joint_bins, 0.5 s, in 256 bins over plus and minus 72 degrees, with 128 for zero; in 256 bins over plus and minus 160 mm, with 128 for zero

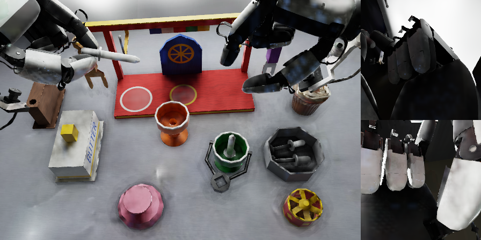R joints -36 -73 95 -43 69 6, 451 -45 190, -56 78 -28, -61 -62 -50, 28, tips 44 100 68, 46 47 73, 27 74 5, 40 74 -9, 51 73 -27. L joints 48 -53 70 -10 -51 17, 488 157 198, -2 -100 -4, 96 -3 28, 7, tips 36 -89 66, 34 -54 68, 12 -75 5, 24 -76 -10, 38 -78 -26. Camera 168 25 491, 56 3 -82, -2 -100 -5

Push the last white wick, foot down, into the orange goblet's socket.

113 118 122 174 149 113 95 128 129 128 128 128 128 128 128 128 128 128 128 128 128 128 139 103 113 99 86 124 0 128 128 128 128 128 128 128 128 128 128 128 128 128 128 128
